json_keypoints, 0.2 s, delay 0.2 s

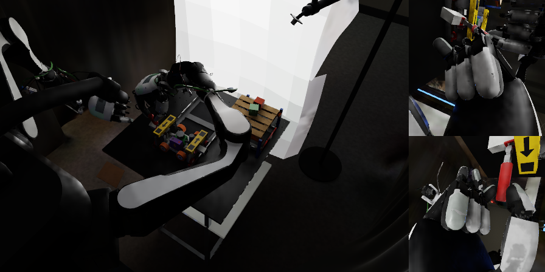R 365 105 126, -64 -2 -77, -2 -100 4, 16, tips 37 92 68, 37 51 73, 23 74 6, 39 72 -7, 54 70 -19. L 350 223 65, 7 -28 -96, -1 -96 28, 33, tips 35 -103 74, 36 -44 77, 19 -74 13, 34 -73 -1, 49 -73 -14. Camera -164 -429 899, 55 34 -77, 53 -85 0
{"right": {"points": [442.2, 107.8, 218.2, 365.8, 123.1, 125.3, 365.2, 87.5, 126.7], "thumb": [36.7, 91.6, 68.5], "index": [37.3, 50.7, 72.8], "middle": [23.1, 74.3, 5.8], "ring": [38.7, 72.4, -6.9], "little": [54.2, 70.5, -19.4]}, "left": {"points": [341.6, 257.1, 179.6, 349.2, 197.8, 72.3, 350.0, 248.5, 57.3], "thumb": [35.4, -103.1, 74.5], "index": [35.8, -44.4, 77.2], "middle": [19.3, -73.6, 13.4], "ring": [34.0, -73.2, -0.6], "little": [48.6, -72.9, -14.3]}}

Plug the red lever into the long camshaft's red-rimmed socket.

{"right": {"points": [447.4, 106.6, 207.8, 370.0, 114.6, 115.8, 369.6, 94.6, 116.6], "thumb": [36.8, 91.7, 68.5], "index": [37.3, 50.6, 72.9]}, "left": {"points": [341.6, 257.0, 179.8, 349.2, 195.5, 73.2, 350.0, 250.5, 56.9], "thumb": [35.5, -102.2, 74.3], "index": [35.8, -44.8, 77.1], "little": [48.5, -72.9, -14.4]}}
